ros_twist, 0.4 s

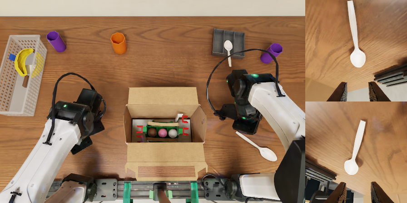R 198 -307 99, -28 -41 -87, 87 -49 -5, 26. L 159 300 119, -6 49 -87, -83 -51 -23, 24. Camera 61 33 788, 33 -1 -94, 0 -100 1

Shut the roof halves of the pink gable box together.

right_twist: {linear: {x: 0.032, y: 0.061, z: 0.012}, angular: {x: 0.64, y: -0.26, z: 0.06}}
right_gripper: {position: 0.018}
left_twist: {linear: {x: -0.062, y: -0.076, z: 0.057}, angular: {x: -0.64, y: -0.08, z: -0.29}}
left_gripper: {position: 0.015}
